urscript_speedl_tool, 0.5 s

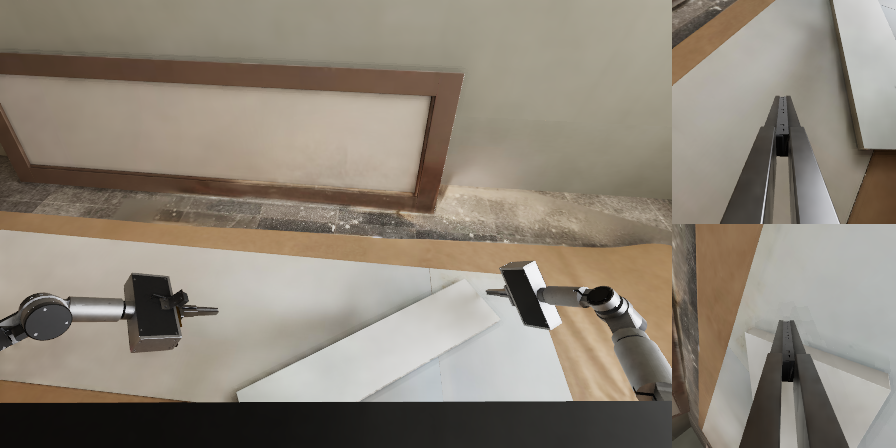R 446 827 467, -26 82 51, 38 57 -73, 0. L -296 702 346, 63 70 33, 47 0 -88, 0. Base. Camera 865, 0 75 66, 100 0 0

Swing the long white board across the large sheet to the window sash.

speedl(in_tool([-0.050, 0.010, 0.031, 0.02, 0.02, 0.01]), a=5) # right
rq_move(255) # right
speedl(in_tool([0.000, 0.000, 0.000, 0.00, 0.00, 0.00]), a=5) # left
rq_move(255) # left
set_base([0.000, 0.000, -0.002])
